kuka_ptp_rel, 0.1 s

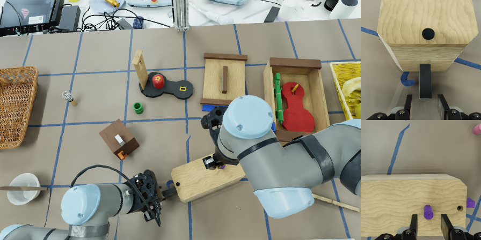R joints 111 -96 123 -119 -91 1, 335 -104 161, 0 0 -100, 33 -94 0, 34. L joints -98 -85 -157 -14 66 61, 266 94 52, 15 -43 -89, -95 -33 -1, 36. Camera 174 -3 817, 41 3 -91, -3 -100 -4

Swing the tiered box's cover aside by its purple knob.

R: PTP_REL {A1 0.00, A2 0.42, A3 0.41, A4 -0.82, A5 0.00, A6 0.00}
R: GRIP(33.2)
L: PTP_REL {A1 -0.39, A2 -1.67, A3 0.05, A4 1.78, A5 0.09, A6 -0.41}
L: GRIP(35.8)
